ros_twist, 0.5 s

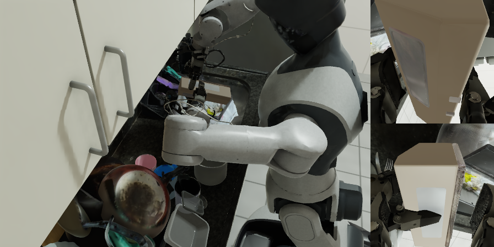R 414 -101 256, 26 10 -96, 36 -93 0, 95. L 384 -109 208, 29 -95 -14, -20 -21 96, 64. Camera 39 899 1034, 27 -68 -68, -93 -36 -1

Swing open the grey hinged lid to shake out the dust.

right_twist: {linear: {x: -0.047, y: -0.175, z: 0.022}, angular: {x: 0.45, y: -0.61, z: 0.76}}
right_gripper: {position: 0.096}
left_twist: {linear: {x: -0.002, y: -0.008, z: 0.000}, angular: {x: 0.01, y: -0.19, z: -0.04}}
left_gripper: {position: 0.023}
